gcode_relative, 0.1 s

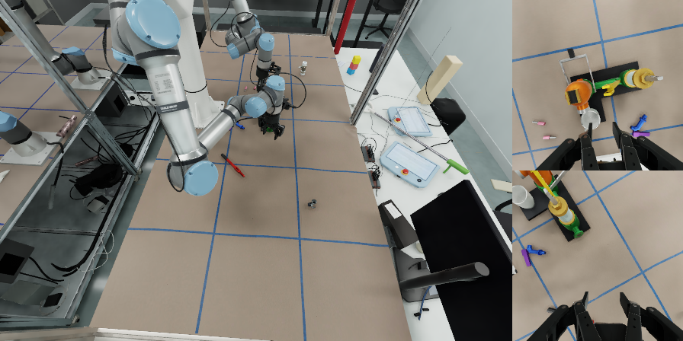R 443 -323 171, 0 0 -100, 86 -51 0, 66. L 374 44 171, -8 6 -99, -19 -98 -4, 42. Camera 402 -1118 1009, -2 56 -83, 100 6 1

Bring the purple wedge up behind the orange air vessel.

T1 G91 G1 X0.0 Y0.0 Z0.0 A0.0 B0.0 C0.0 S65.6
T2 G91 G1 X-14.9 Y-22.6 Z-16.2 A0.1 B1.4 C-3.6 S41.9
